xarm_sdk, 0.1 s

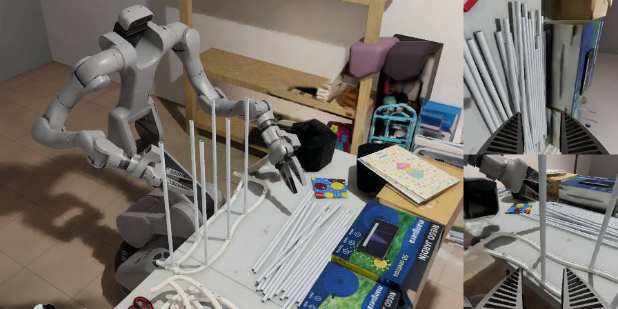R 257 -206 145, 65 57 -50, 66 -75 0, 52. L 559 34 139, 77 -38 -51, 54 -2 84, 52. Base. Camera 1209 -1250 1246, -49 66 -56, 80 59 0
right.set_servo_cartesian([257.1, -206.5, 144.9, 179.7, -60.3, 41.4])
right.set_gripper_position(367)
left.set_servo_cartesian([559.5, 33.9, 138.5, 121.1, 11.2, 70.5])
left.set_gripper_position(370)
base.move(0.0, 0.0, 0.0)

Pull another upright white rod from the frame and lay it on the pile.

finish()
